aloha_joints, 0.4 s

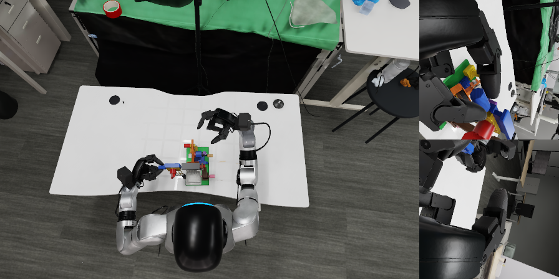R joints -53 -17 -4 28 21 14 62, 304 -23 340, -71 70 -6, 62 66 42, 60, tips 1 49 136, -2 120 131, -42 45 65. L joints 17 36 7 -11 -41 9 -26, 225 156 193, -1 -100 2, -100 1 1, 15, tips 16 -74 124, 14 -95 129, -36 -43 61. Camera -3 -33 1091, 36 0 -93, -2 -100 0
[0.300, 0.634, 0.127, -0.184, -0.713, 0.155, -0.454, 0.15, 0.016, -0.074, 0.124, 0.014, -0.095, 0.129, -0.036, -0.043, 0.061, -0.926, -0.298, -0.075, 0.486, 0.360, 0.237, 1.086, 0.60, 0.001, 0.049, 0.136, -0.002, 0.120, 0.131, -0.042, 0.045, 0.065]

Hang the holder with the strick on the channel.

[0.327, 0.635, 0.127, -0.202, -0.702, 0.155, -0.451, 0.00, 0.016, -0.074, 0.124, 0.014, -0.095, 0.130, -0.036, -0.043, 0.060, -0.926, -0.298, -0.075, 0.486, 0.360, 0.237, 1.086, 0.66, 0.001, 0.050, 0.136, -0.002, 0.120, 0.131, -0.042, 0.045, 0.065]
